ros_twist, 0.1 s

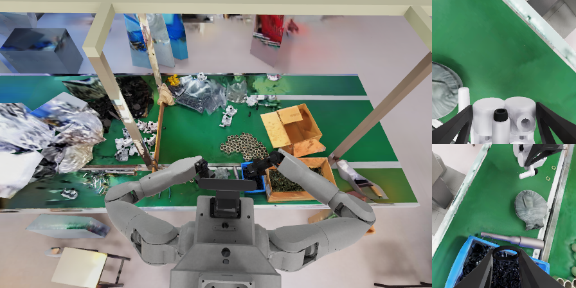R 439 -156 195, -13 62 -77, 91 38 16, 27. L 401 81 99, -18 -17 -97, -71 71 0, 66. Camera -108 38 1422, 51 0 -86, 3 -100 2

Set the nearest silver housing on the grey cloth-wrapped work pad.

right_twist: {linear: {x: -0.039, y: 0.043, z: 0.058}, angular: {x: 0.56, y: 0.30, z: -0.24}}
right_gripper: {position: 0.020}
left_twist: {linear: {x: -0.049, y: -0.028, z: -0.092}, angular: {x: -0.03, y: 0.05, z: -0.56}}
left_gripper: {position: 0.025}
